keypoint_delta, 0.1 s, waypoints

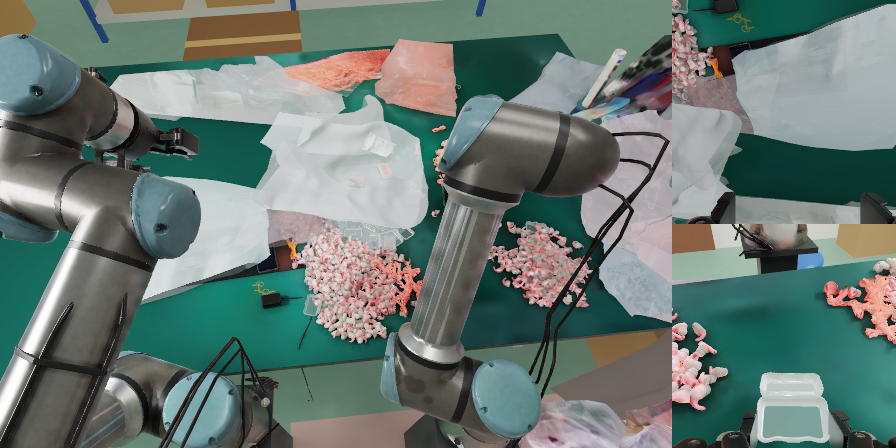R 328 892 593, -13 66 -74, -98 0 17, 53. L -303 498 476, -2 87 49, -100 -1 -2, 87. Camera 934, -1 83 55, 100 2 0

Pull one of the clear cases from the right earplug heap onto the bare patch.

R500518500461499506540499491
